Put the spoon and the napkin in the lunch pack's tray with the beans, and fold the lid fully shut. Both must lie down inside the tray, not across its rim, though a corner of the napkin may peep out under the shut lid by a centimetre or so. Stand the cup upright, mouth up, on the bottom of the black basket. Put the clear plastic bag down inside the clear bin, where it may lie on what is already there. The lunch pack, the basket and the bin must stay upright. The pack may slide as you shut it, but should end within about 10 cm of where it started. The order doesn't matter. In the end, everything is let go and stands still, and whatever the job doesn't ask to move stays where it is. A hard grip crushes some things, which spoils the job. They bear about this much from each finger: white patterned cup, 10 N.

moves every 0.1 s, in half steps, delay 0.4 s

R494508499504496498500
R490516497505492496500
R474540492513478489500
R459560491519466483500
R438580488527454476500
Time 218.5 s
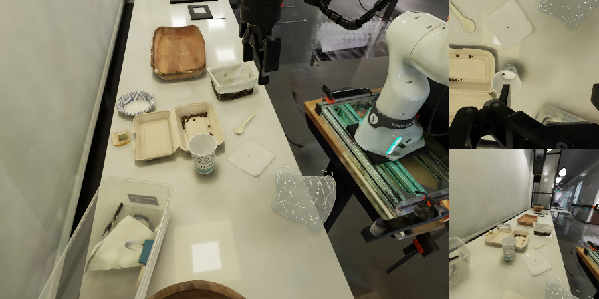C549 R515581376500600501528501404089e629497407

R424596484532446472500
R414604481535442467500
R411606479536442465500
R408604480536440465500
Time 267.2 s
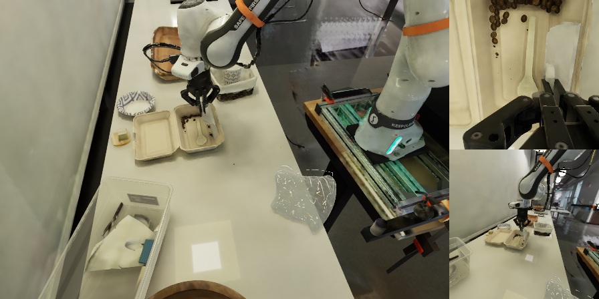C549 R477655428502600497597499524009e571520418

R457546503507500504492
R466532504507500504492
R475516504507500504522
R481506505509500505522
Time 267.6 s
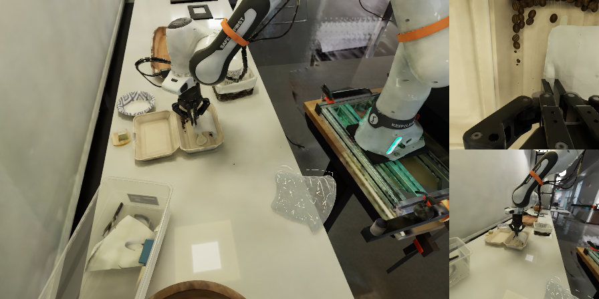C549 R469665426502600496597499524009e563529419

R484500504509500505521
R488498505509500505511
R489498503507500504500
R491500504507500504500
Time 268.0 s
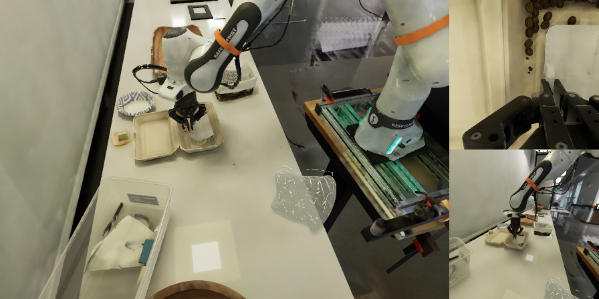C549 R466669426502600496597499524019e560533419

R492500502505500503500
R495500501
hold
hold
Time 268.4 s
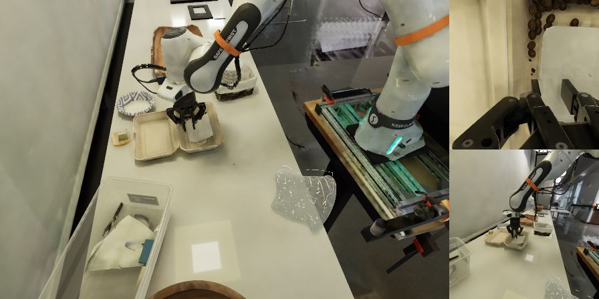C549 R466669426501600498597499524031e559533419

hold
hold
R500490500
R501476498
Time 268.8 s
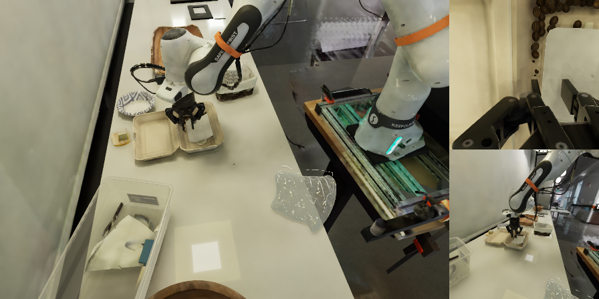C549 R465669426500600500597500524031e559533418

R502442497
R504408493
R509382480
R515368465
R523388460
R528416463
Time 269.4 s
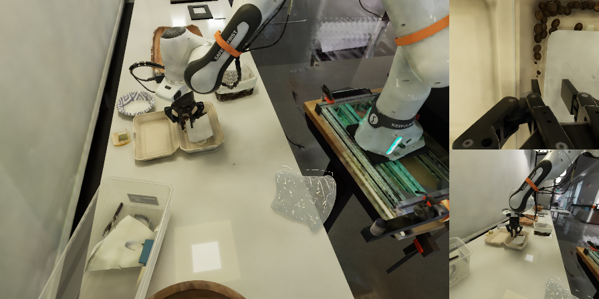C549 R463666427499600500597501524031e561531417

R531452474499500495500
R533478482497500494500
R532490488497500494500
R531494490497500494500
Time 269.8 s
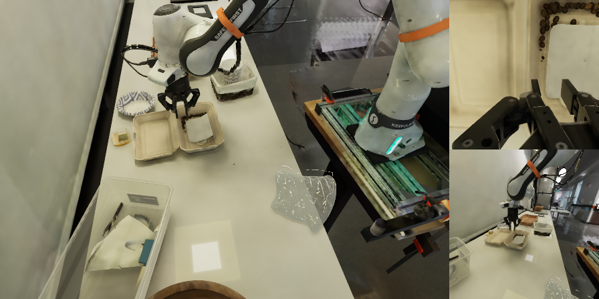C549 R461649423498600501597502524031e565526416

R528492491496500495500
R526490492
R523488492
R517488494
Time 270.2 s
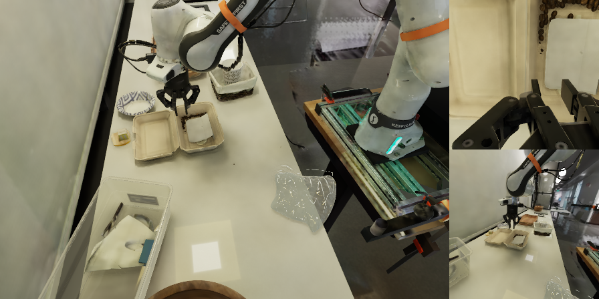C549 R461648422498600501597502524031e567524415

R510490494
R505496496
hold
R499504497
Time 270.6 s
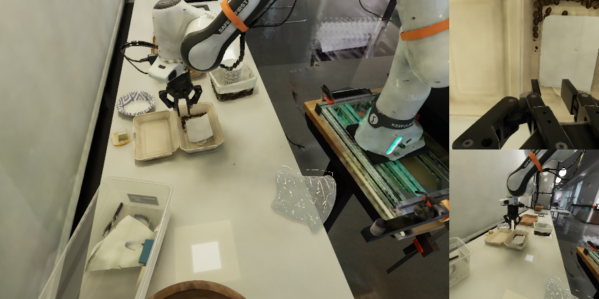C549 R464647422500600501597500524031e568523415

R497504498
R496504500
R495502501
R495502501
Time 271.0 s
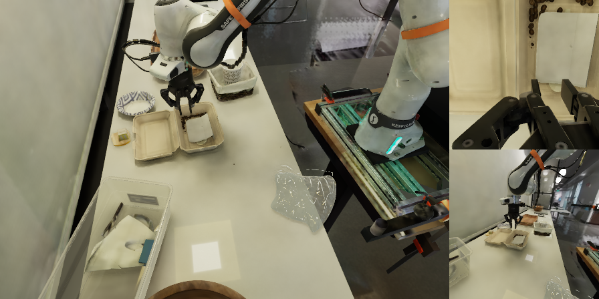C549 R465646421500600500597500523031e569521415

R495502501
R495502501
R495502501
R495502501
R495502501
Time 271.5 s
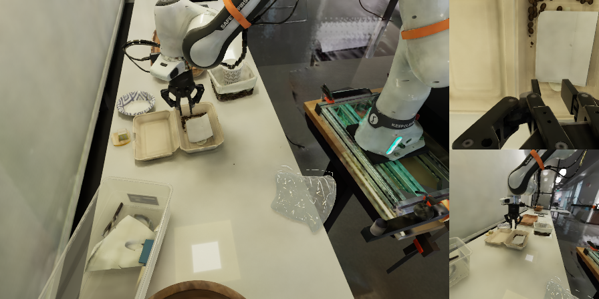C549 R466646421500600499597500523031e569521415

R495502501
R496502500
R496502500
R496502500
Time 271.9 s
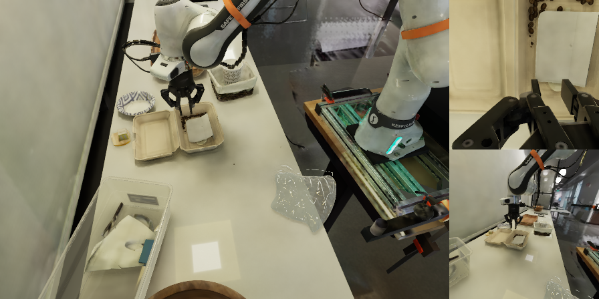C549 R466646421500600499597500524031e569521415

R491504495503508502508
R490506490505514503508
R485510478510532506506
R480514466516550509500
R477518455524566511500
R475520447531578515500
R473520446534584517500
R471520446534586517500
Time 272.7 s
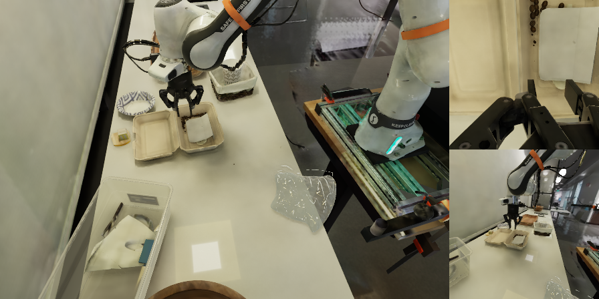C549 R464647419498600500599502513039e568522412

R469518450534588517500
R465518457536588518500
R464518461537590516500
R464516461537590516500
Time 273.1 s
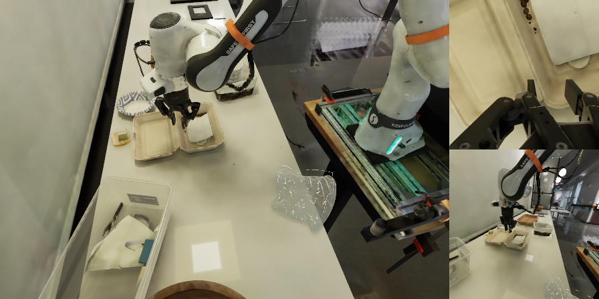C549 R461650408496599514596508474039e565524403

R460514461538590517500
R458514460540590518500
R458512465538584517500
R459512467536578518500
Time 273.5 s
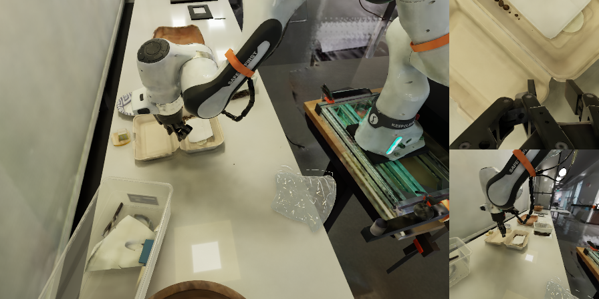C549 R458654398498596527575519437039e562531391

R464510477529560514500
R468506487521546512500
R476500498516530509500
R483494506512520507500
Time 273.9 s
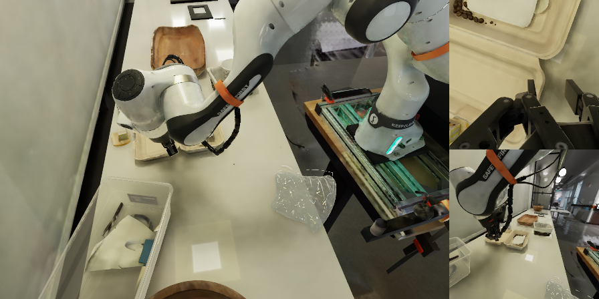C549 R455656391506592539547532418039e558541382

R490490510510512503500
R495488509508510502500
R498488508508510502500
R500488509508508502500
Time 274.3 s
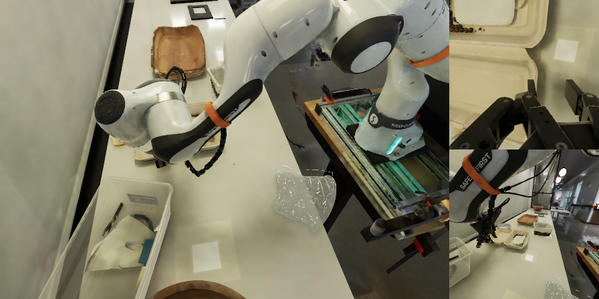C549 R452658387510589544528540413039e554552378

R501492507506506501500
R500494504505504503500
hold
hold
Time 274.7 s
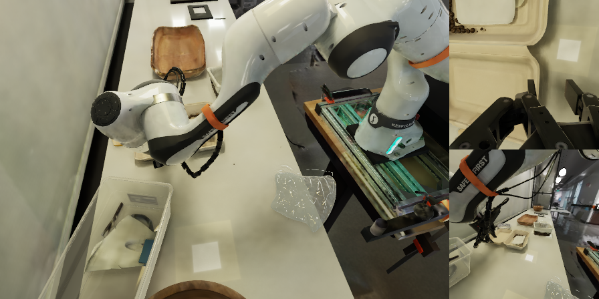C549 R451658388511588545526542413039e553554378

hold
hold
hold
hold
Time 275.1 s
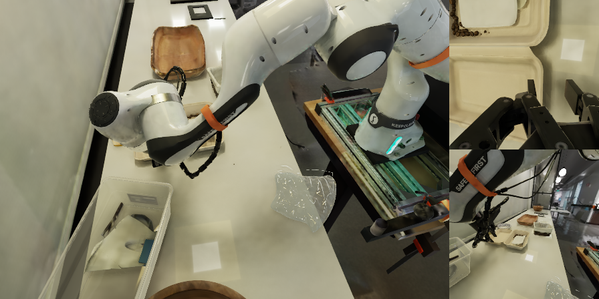C549 R451657388511588547523544413039e553554377

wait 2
R495508504
R489516507
R470540515
R453560522500500500500
R456566525
R466566524
R478556518
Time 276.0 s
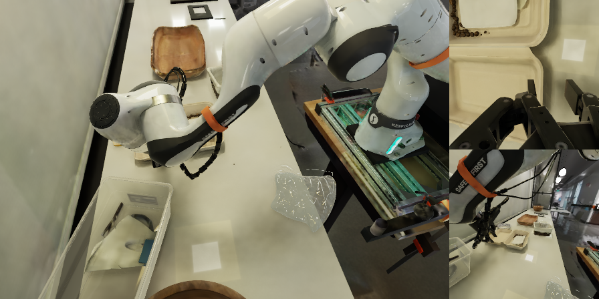C549 R451658389511587547523544413039e553556377

R487542511
R487526502494498499500
R488518498493498501500
R487510495493498501462
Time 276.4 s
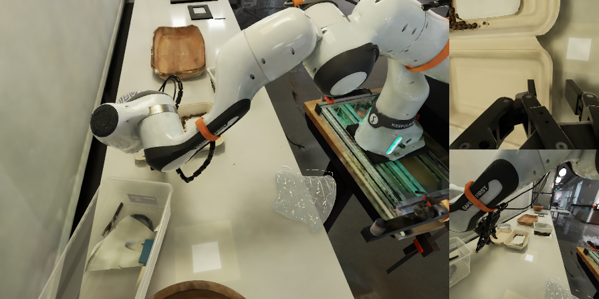C549 R447666393512586549522546414039e550565379

R490508494493498501462
R490506494493498501465
R491506492493498501476
R491506492493498501486
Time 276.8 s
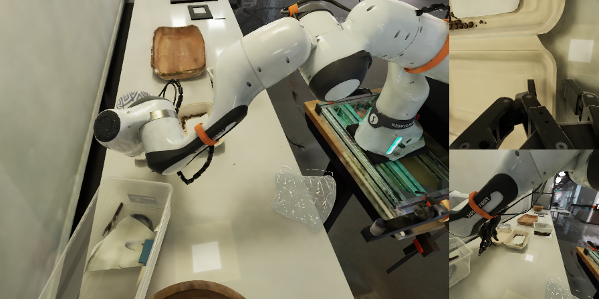C549 R447670395512586550522547414037e549568380

R491508492493498501500
R491508492493498501500
R492508493493498501500
R494506494494498499500
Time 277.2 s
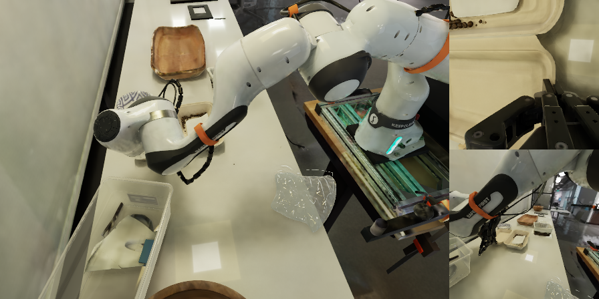C549 R447670395512586550522547414003e549569380

R496506495
R497504494
R500504496
R502504497
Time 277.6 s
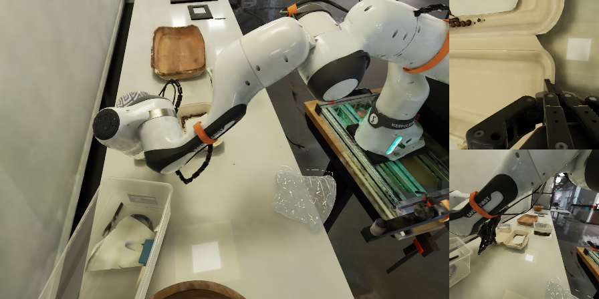C549 R446671395512587548522545413003e549569381

R502500497500500504498
R502498497498500508498
R501492498496500519498
R505484499494500527498
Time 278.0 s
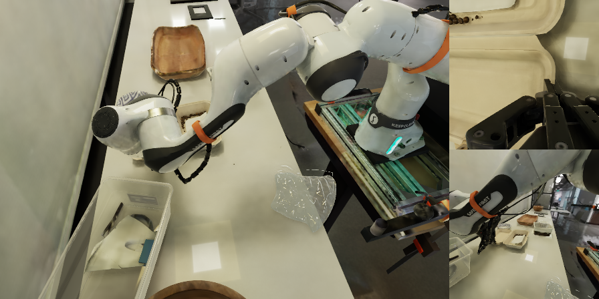C549 R445671395512587547522544413003e548570382

R515470502493504537498
R523462504492504546498
R537456507491504548498
R550452510491504548498
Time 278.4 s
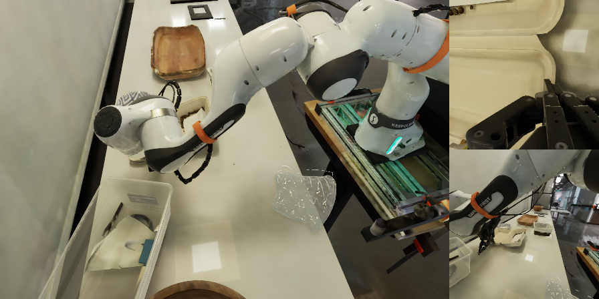C549 R442672394504589545521543412003e549566381

R558450512491506548498
R563450515491506548498
R564452513491506543498
R564458513492506539498
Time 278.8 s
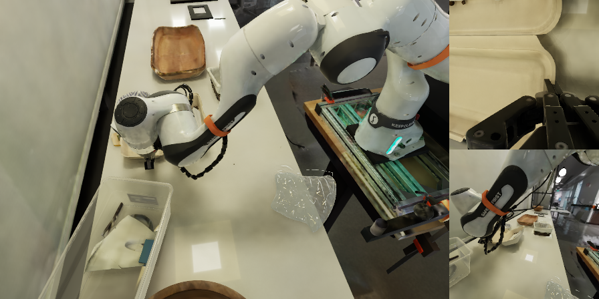C549 R437669393484590539511541410003e553555378

R562466512493506528498
R556472511494506519498
R551478511497506510498
R544482511497506505498
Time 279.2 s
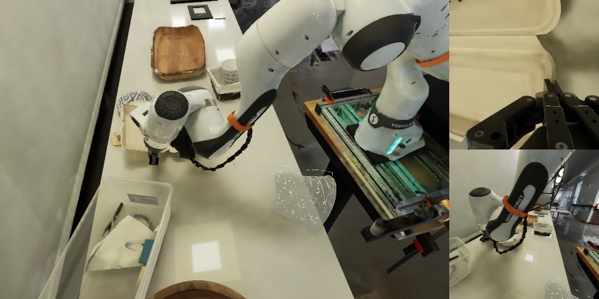C549 R438664393461585535501538408003e559546374

R542486510497506501498
R540488511498506499498
R538488510499506497498
R538490510499506497498
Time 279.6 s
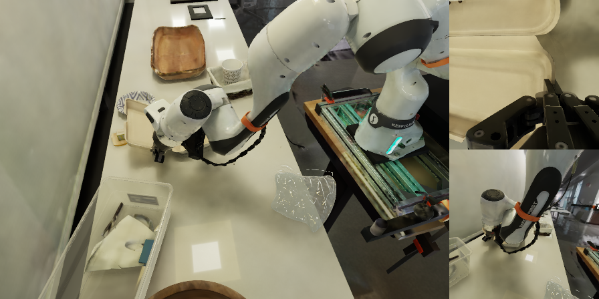C549 R440662393451581533497536407003e562543369

R535492511
R531496511
R522500510
R511502509
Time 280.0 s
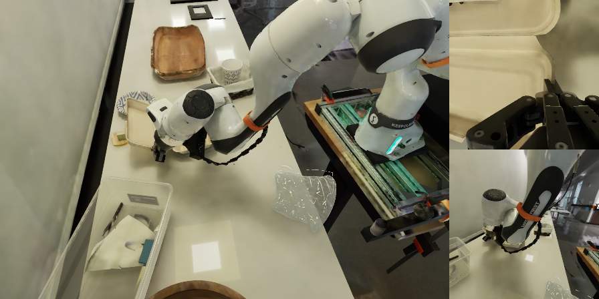C549 R441661393450580533496536407003e563542369

R503504506
R498504503
R495502501
R495502501
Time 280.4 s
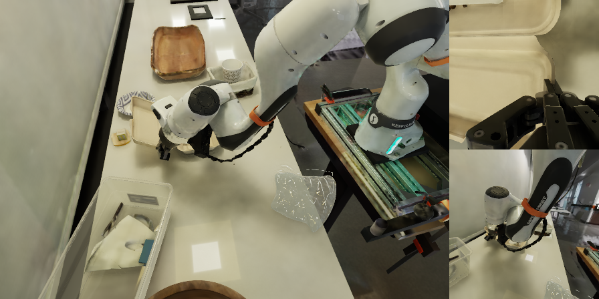C549 R445660394452581533494535406003e565539369

R495502501
R495502501
R495502501
R493502501
R493502501
R493502501
R493502501
R495502501
R496502500
R497502501
R497502501500500500526
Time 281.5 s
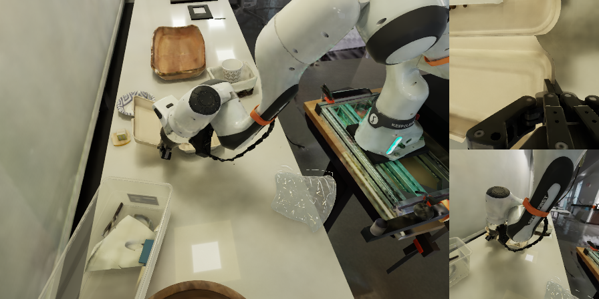C549 R446660394452581534494535407003e565539369

R499500502500500500526
R500500500500500500523
R502500501498500499514
hold
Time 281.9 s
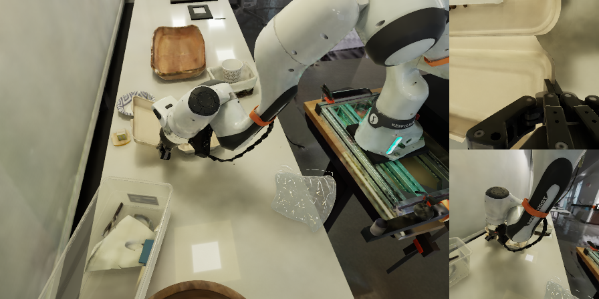C549 R445660394452581534494536407005e565539369

hold
hold
R502502497
R503502495
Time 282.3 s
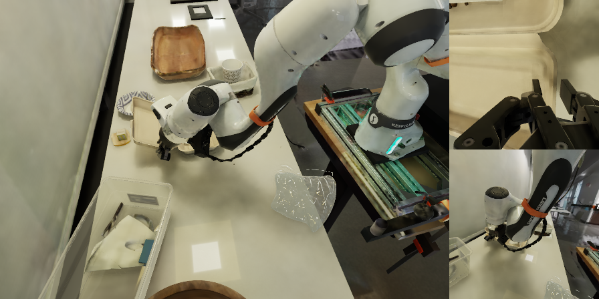C549 R445660394452581534494536407029e565539369

R503502495
R502500497
hold
R498496499499500497525
R498496499499502493525
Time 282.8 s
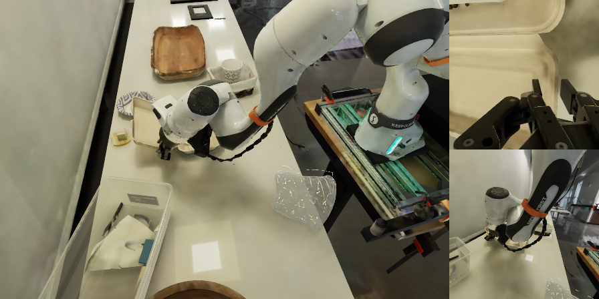C549 R445660395452581534494536407029e564540369

R498496499500506484522
R497494498500508475513
R493492496498512467500
R489492496497514461500
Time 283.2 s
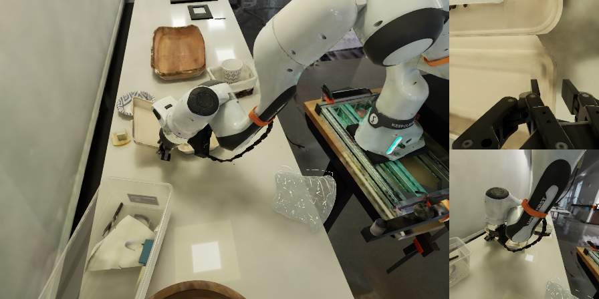C549 R445661395453582534494535407042e564539370

R487494495495514456500
R485500494496514454500
R484508491496514454500
R480518491498514455500
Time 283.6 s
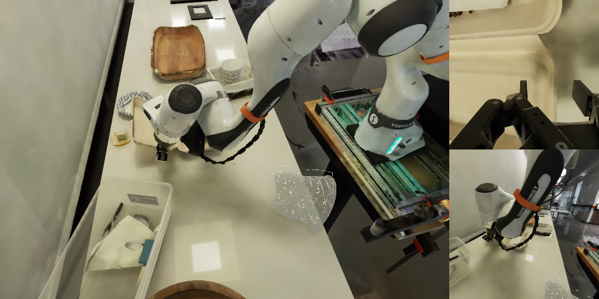C549 R445660395468587537495537407055e561539376

R477528487498514460500
R475534488498512462500
R474538485500508472500
R474538485499506481500
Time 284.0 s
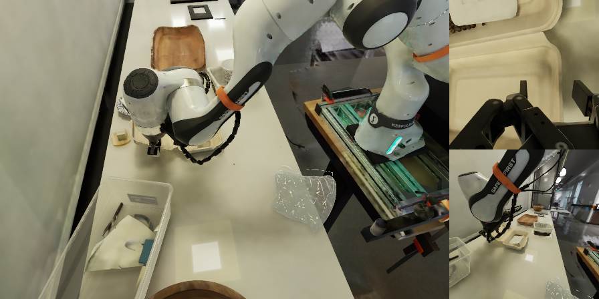C549 R445656396493593537496537407055e556544382

R477536484499502490460
R482532483500500496460
R488526484501500498460
R494522483500500500460
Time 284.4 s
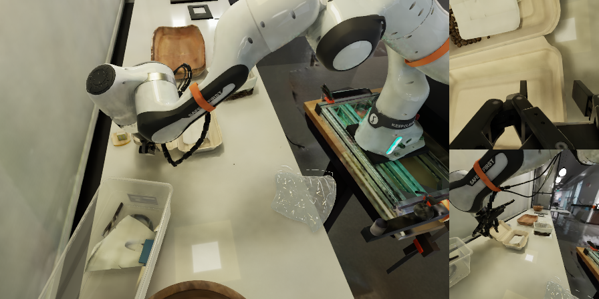C549 R444656396510592537497537407055e551555385

R496520484500500500470
R497516489500500500480
R497510494500500500490
R498504499
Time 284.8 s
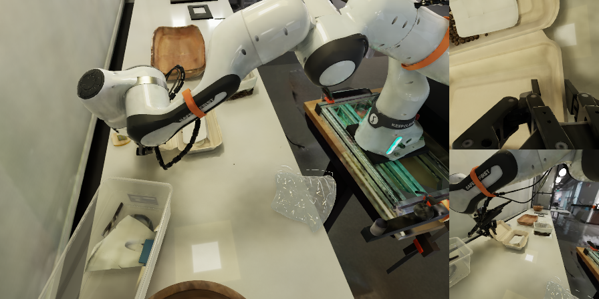C549 R442658395514592537497537407021e548565386

hold
hold
hold
hold
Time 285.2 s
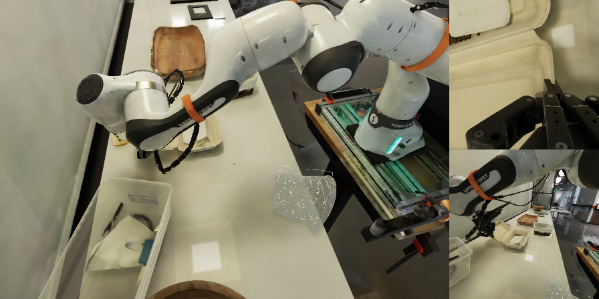C549 R442660394514592536498537407003e548567386

hold
hold
R502498501500500504498
R502494501500500509498
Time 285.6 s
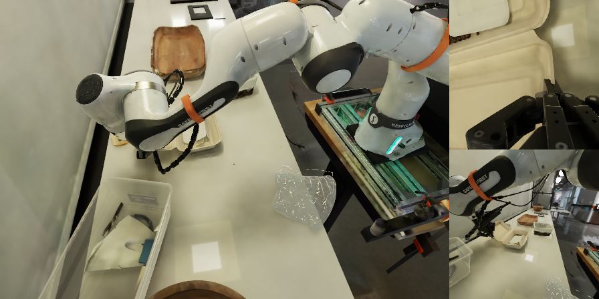C549 R441660394514592536497537407003e548568386

R506486501495500520498
R516474504493502528498
R531460506490504538498
R547450506490506542498
R564448504488504546498
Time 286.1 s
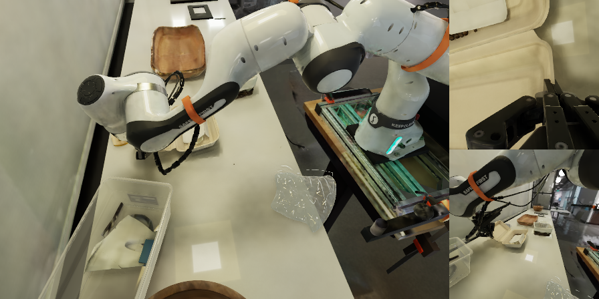C549 R439661393509593536497536407003e549564385

R584458506489504544498
R596472509490504542498
R598476505489504544498
R591472499488502546498
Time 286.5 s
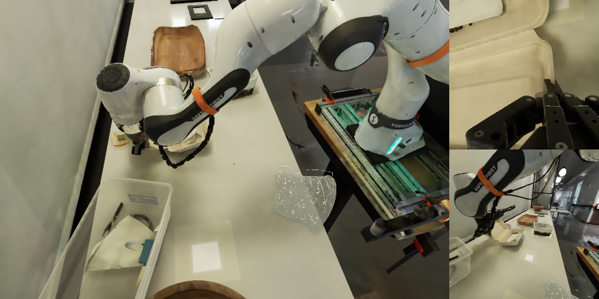C549 R434655394485594530489529405003e554549383

R586470494485500547498
R581472491485500547498
R576476488484498548498
R569482484484498544498
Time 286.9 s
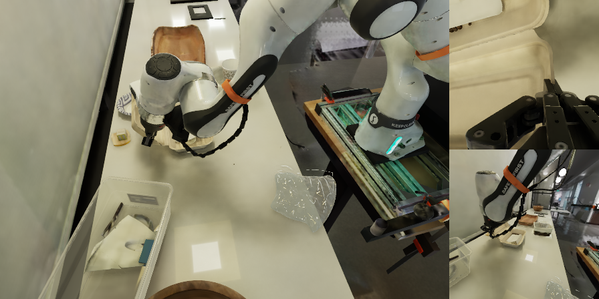C549 R440651397462589527481521404003e563534380

R561490482487498539498
R547500483489500528498
R532504484493500521498
R521508484493500512498
